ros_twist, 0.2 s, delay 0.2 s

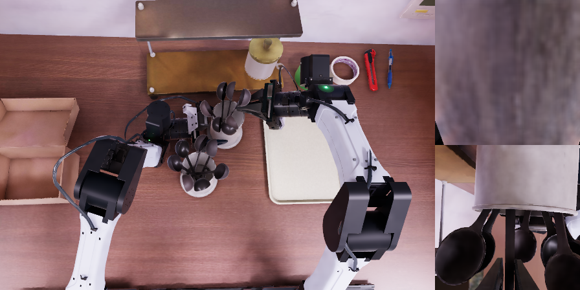R 456 -95 177, 14 88 -45, -99 13 -5, 11. L 451 -55 49, 9 -99 -6, -100 -9 0, 84. Camera 150 2 864, 29 -5 -96, -1 -100 5

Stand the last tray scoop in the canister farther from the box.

right_twist: {linear: {x: -0.003, y: -0.001, z: -0.016}, angular: {x: 0.00, y: -0.02, z: 0.00}}
right_gripper: {position: 0.000}
left_twist: {linear: {x: 0.000, y: 0.000, z: 0.000}, angular: {x: 0.00, y: 0.00, z: 0.00}}
left_gripper: {position: 0.070}
